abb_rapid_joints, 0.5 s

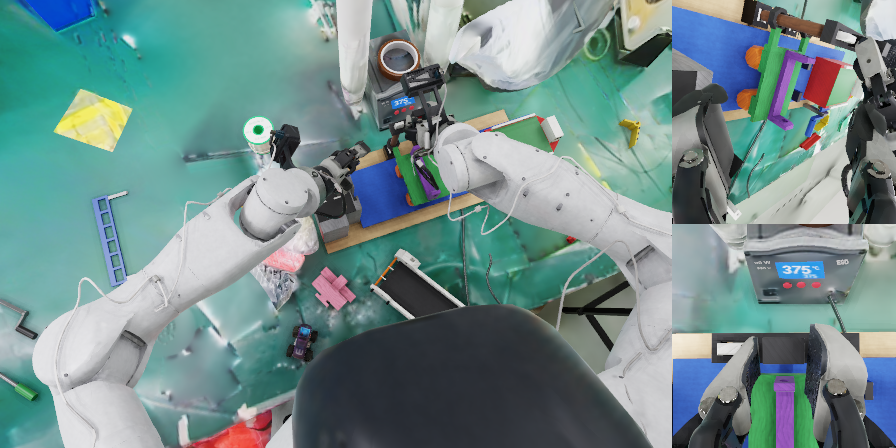R joints -22 -36 13 -101 -14 42 36, 554 -236 177, 70 6 -71, 8 -100 0, 30. L joints 19 -66 -9 -89 -67 36 4, 485 -84 200, 39 -64 -66, 32 -58 75, 70. Camera 193 25 1044, 21 -5 -98, -25 -97 0
T_ROB_R: MoveAbsJ [-21.7,-35.9,13.3,-100.6,-13.6,41.9,36.1], vmax, fine, tool0;
T_ROB_R: g_MoveTo 30.0;
T_ROB_L: MoveAbsJ [19.1,-66.3,-9.3,-89.2,-66.8,36.4,4.2], vmax, fine, tool0;
T_ROB_L: g_MoveTo 70.1;

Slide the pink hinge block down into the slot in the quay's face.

T_ROB_R: MoveAbsJ [-18.3,-29.2,14.5,-112.1,-13.3,46.3,41.7], vmax, fine, tool0;
T_ROB_R: g_MoveTo 28.7;
T_ROB_L: MoveAbsJ [24.1,-51.3,-5.3,-93.6,-54.7,13.4,-7.6], vmax, fine, tool0;
T_ROB_L: g_MoveTo 70.2;
